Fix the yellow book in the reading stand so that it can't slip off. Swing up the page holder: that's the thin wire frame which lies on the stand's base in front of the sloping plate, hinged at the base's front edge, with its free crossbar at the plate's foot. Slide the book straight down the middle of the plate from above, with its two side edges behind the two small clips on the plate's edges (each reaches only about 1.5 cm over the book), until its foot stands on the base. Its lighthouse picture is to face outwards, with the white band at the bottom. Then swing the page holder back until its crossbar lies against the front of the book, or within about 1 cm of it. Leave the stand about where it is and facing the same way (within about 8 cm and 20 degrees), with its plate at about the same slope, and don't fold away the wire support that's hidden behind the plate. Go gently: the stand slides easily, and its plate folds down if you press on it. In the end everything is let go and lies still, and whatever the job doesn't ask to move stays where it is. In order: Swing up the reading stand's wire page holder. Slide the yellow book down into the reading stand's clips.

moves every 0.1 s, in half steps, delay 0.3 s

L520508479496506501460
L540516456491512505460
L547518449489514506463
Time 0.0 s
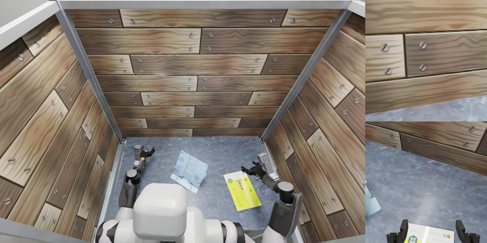C549 R600732361472557577593497537070e596739248 L441766412516527595599498484070e424760268

L545518447491514507482
L548518445491516505493
L545520447489514504500
L545518449489514504500
L548518445489516506500
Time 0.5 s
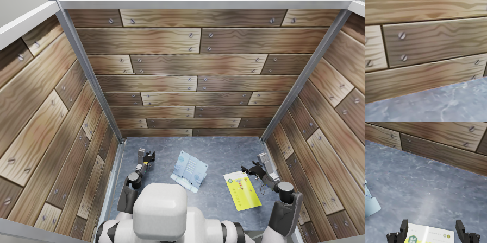C549 R600732361472557577593497537070e596739248 L451770401525535590596500473022e421759262

L545518449491514507500
L545516449491514505500
L548520445489516504500
L545518447491514505500
L545518447491514507500
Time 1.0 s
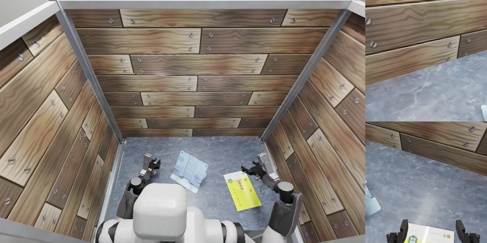C549 R600732361472557577593497537070e596739248 L462774388534544583592501461022e418758256

L548518445489514506500
L545516449489514504500
L547516447489516504500
L545518447491516505500
L542516452491514505500
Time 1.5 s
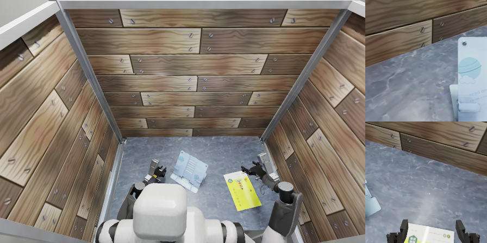C549 R600732361472557577593497537070e596739248 L474779375542553574587501450022e416756252

L526512468493508503500
L522506475496506501500
L520508475495506503500
L522508475495506503500
L518506479498506502500
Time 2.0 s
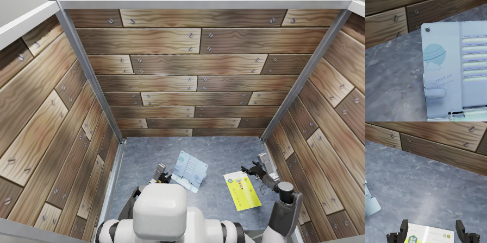C549 R600732361472557577593497537070e596739248 L482782366546559566582500442022e414755251

L513506482498504502500
L510506486498504502500
L510504487498504502500
L510504487
L510502487498504502500
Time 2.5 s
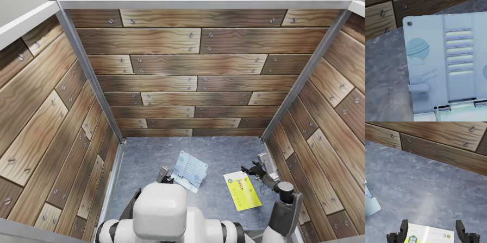C549 R600732361472557577593497537070e596739248 L486784361548561563579500439022e414755250

L508502489
L505500497
hold
hold
hold
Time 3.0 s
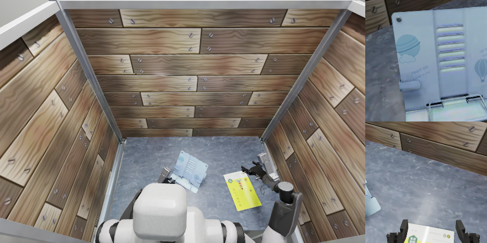C549 R600732361472557577593497537070e596739248 L488784358549563560578500437022e414755251

L516514515493500505500
L528528527489498508500
L524516526495498505500
L519514521495500505500
L517520519493500507500
L519516521493498505500
L515514517495498503500
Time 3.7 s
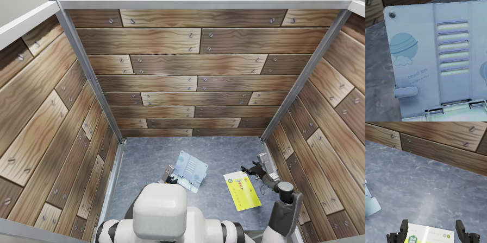C549 R600732361472557577593497537070e596739248 L492788362546568557578500438022e419758257

L509508510
L505510505497500504500
L505512507495500503500
L505510507
L505510507496500501500
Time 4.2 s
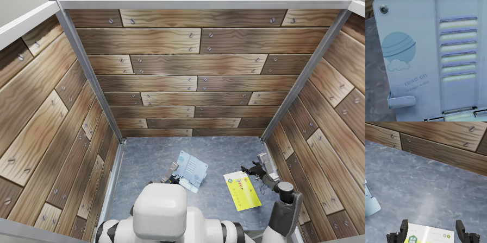C549 R600732361472557577593497537070e596739248 L495792365543573554579500438022e424760263

L505514505495500503500
L507510505
L504506503498500502495
L500502500498500502495
L500500500500500500492
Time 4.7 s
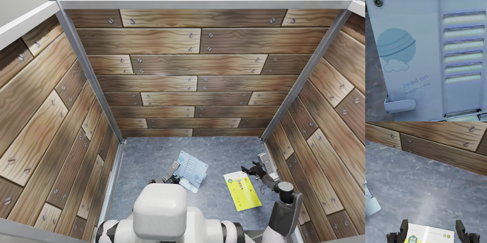C549 R600732361472557577593497537070e596739248 L496795367541575552579500438022e426760266

L502500500500500500492
L500502500500500500493
L500502500500500500494
L500502500500500500495
L500502500500500500495
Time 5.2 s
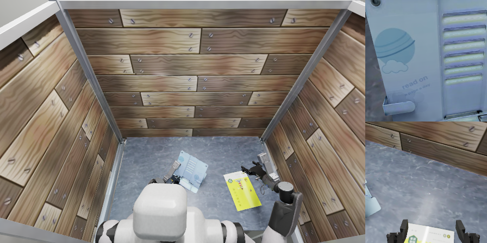C549 R600732361472557577593497537070e596739248 L497795367541575552579500438010e426760267

L500500500500500500495
hold
hold
hold
L500500500500500500506
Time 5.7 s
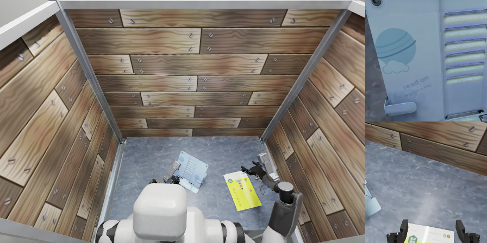C549 R600732361472557577593497537070e596739248 L497795367541575552579500438004e426760265

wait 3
L500496500511500494500
L498492498520500487500
L495494493525500486500
L495492495525500486500
L495494493525500486500
L495494493523500485500
L493498493523500485500
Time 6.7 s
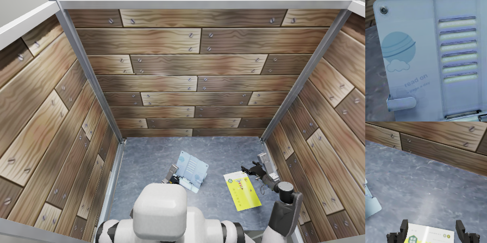C549 R600732361472557577593497537070e596739248 L497793367548561563578502438004e422759258

L493496495525498486500
L493496493525498486500
L493496493523500485500
L493498495523500485500
L493498495525500486500
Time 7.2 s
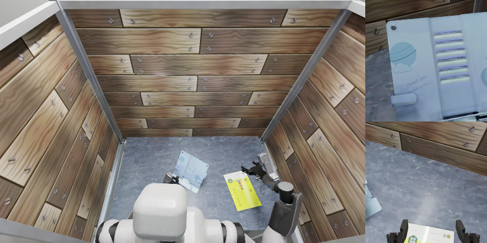C549 R600732361472557577593497537070e596739248 L496791366555537575579506439004e417756249

L494500497513498492500
L496504499
hold
hold
hold
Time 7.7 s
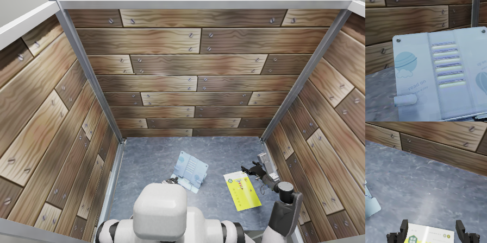C549 R600732361472557577593497537070e596739248 L495790365557521579580507440004e416755246

R497512504498500500465
R495522507496502499465
R492528509494502499477
R490528511494502499494e511482484
R492528511e513480482
R493534505492502497500
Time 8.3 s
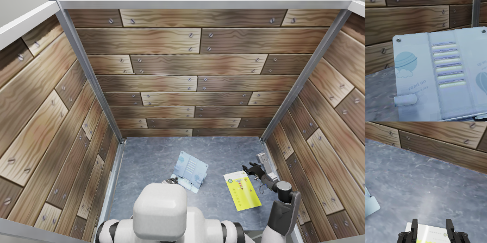C549 R600735362473559576593497536037e596739248 L495790365557521579580507440004e417755246

R493530505494502499500
R490526509494500499500
R492526511494502499500
R492528511
R492528509496502499500e504496499
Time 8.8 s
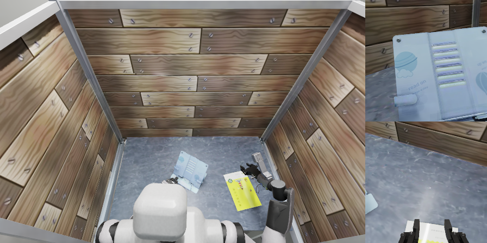C549 R598742365475562574594498534036e597737246 L495790365557521579580507441004e417755246

R492528509494502499500e506494499
R493530507492502499500
R492526509
R494526509496502499500
R494528509494502499500
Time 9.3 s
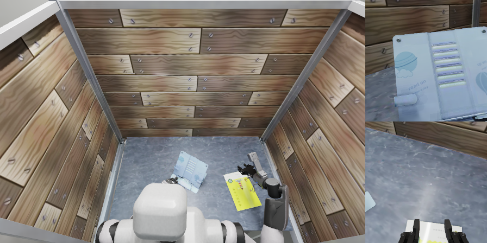C549 R596749367477566572595498532036e598737247 L495790365557521579580507441004e417755246

R492528509
R492528511496502499500
R492528511494502499500e507496507
R492528511494502499500e509494508
R495526507494502499500
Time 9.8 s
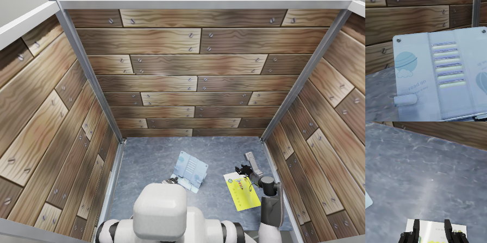C549 R595756369479569570595498531036e598738249 L495790365557521579580507441004e417755246

R493528507494502499500
R492526511
R492528511496502499500
R494528509494502499500
R492528509494502499500e506498511
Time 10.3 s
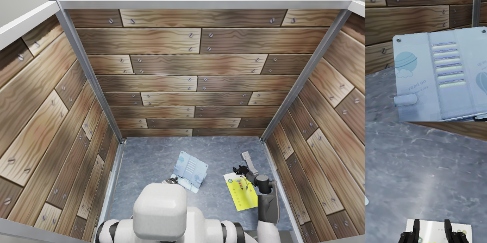C549 R593762372481572567596499529036e598738251 L495790365557521579580507441004e417755246

R494526511494502499500
R492526509
R494524509496502499500
R494528509494504499500
R492528511494504499500
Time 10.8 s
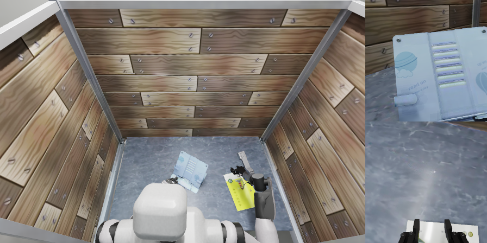C549 R592769374482575564596499527036e598739254 L495790365557521579580507441004e417755246

R490526511
R492526511496502499500e506496511
R494528509494502499500e508494513
R497524508
R497516506
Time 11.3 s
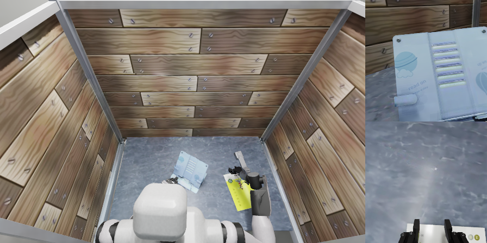C549 R590775376485577561597500525036e597740257 L495790365557521579580507441004e417755246

R497514506498502500500
R497516508496502499500
R495516507e506496511
R495514505496502499500e507494509
R497514504
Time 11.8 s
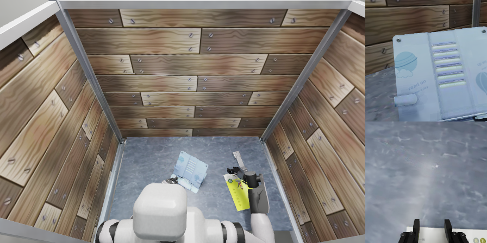C549 R589781378486580559597500524036e598740260 L495790365557521579580507441004e417755246

R497512506
R499512506
R497512504498502500500
R497510504
R497508504e511490506
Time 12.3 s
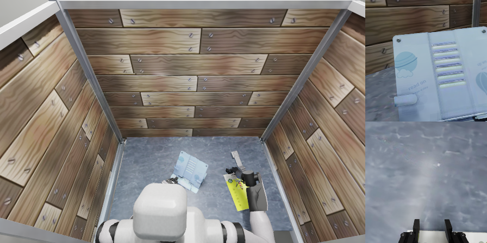C549 R588784379487581557597500523036e598740262 L495790365557521579580507441004e417755246

R499508504498500500500e513486506
R502510500
R500508502
R497508504498502500500
R497510504
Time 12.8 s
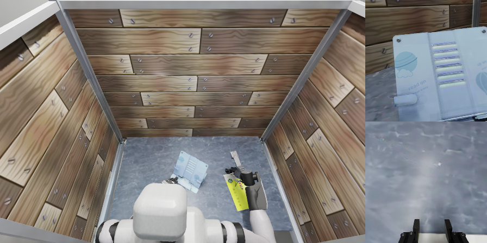C549 R588786380487582556597500522036e599739263 L495790365557521579580507441004e417755246

R497508504e509490506
R499508504498500500500e513486506
R502510500
R500506502
hold
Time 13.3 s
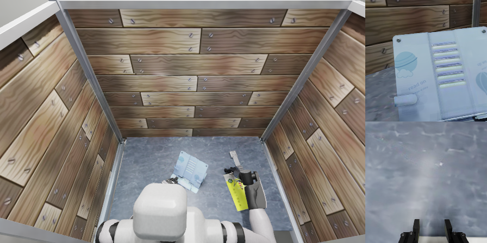C549 R587788381488582555598500522036e599739264 L495790365557521579580507441004e417755246

hold
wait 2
R500508500
R500514498
R501516496
R501516496
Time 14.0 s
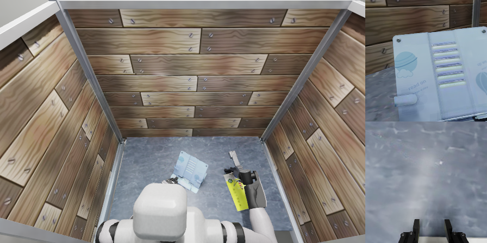C549 R587789381488583555598500522036e600738265 L495790365557521579580507441004e417755246

R500516498
R498514498e512488500
R498512498e514484500
R505512495
R503512496
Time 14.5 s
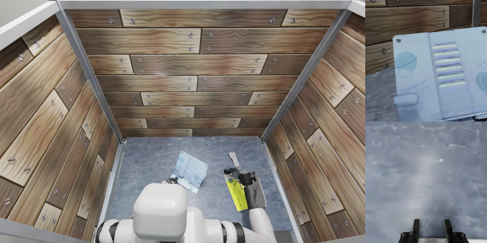C549 R586792381487582555598501521036e600738264 L495790365557521579580507441004e417755246

R501512496
R500508498
R500510498
R498510498e510488502
R498510498e512486502
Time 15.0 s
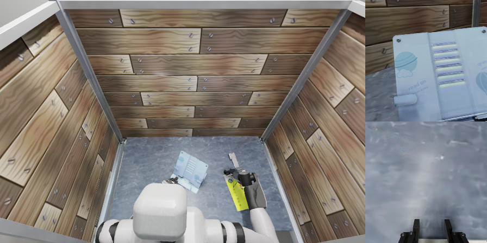C549 R587794380488583555598500522036e602737264 L495790365557521579580507441004e417755246

R503510496
R502512498
R500512498
R501512494
R501512492
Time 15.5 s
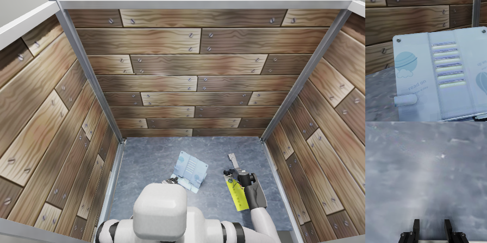C549 R587796381488582556598500522036e603735264 L495790365557521579580507441004e417755246

R501512492
R501512492
R501512492
R501512492
R501512492
R501512492
R501512492
R501512492
R501512492
R501512492
R501512492
R501510480
R503508468496496499500
R502506464496496499500
R502504464496496499500
R502504464496494499500
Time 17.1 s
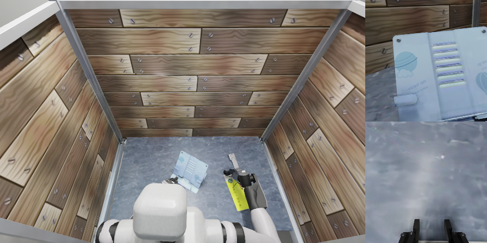C549 R587796379487582556597500523036e603734263 L495790365557521579580507441004e417755246

R502502462498494500500e519470473
R502504474
R502506474498494500500
R501504470498492500500
R502506464496492499500
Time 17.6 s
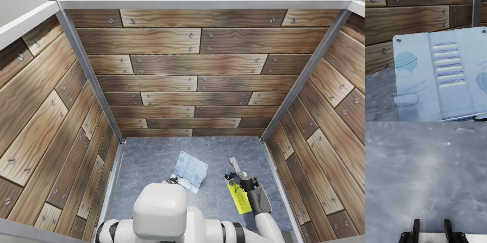C549 R587795372485582555596500526036e606729257 L495790365557521579580507441004e417755246

R501508468496494499500
R503508468498494500500
R504506464498492500500
R504508462496492499500
R503508468496494497500
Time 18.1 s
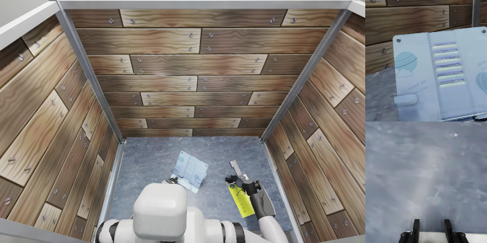C549 R587795367481582554595500532036e608725252 L495790365557521579580507441004e417755246

R503506468498494498500
R504506466498492500500
R504508462496492499500
R506508466496494499500
R503506468498494500500
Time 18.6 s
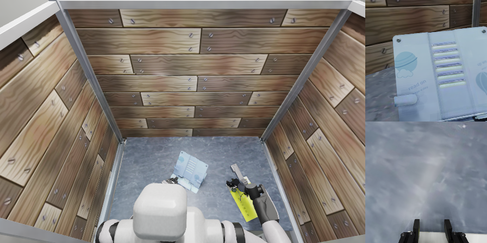C549 R588795360478582553592500539036e609720247 L495790365557521579580507441004e417755246

R506506466498494500500
R506506463498492500500
R505506468496494499500
R505506468496496499500
R506506466498494500500
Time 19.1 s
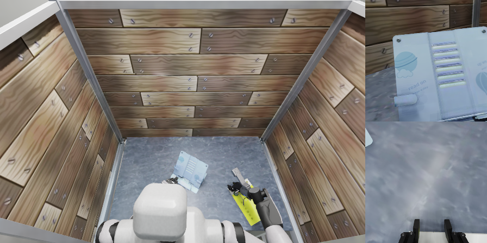C549 R589795353475582551589499545036e609717242 L495790365557521579580507441004e417755246

R508506463498492500500
R507506469498494500500
R509506469498494500500
R510506465498494500500
R512508463496494499500
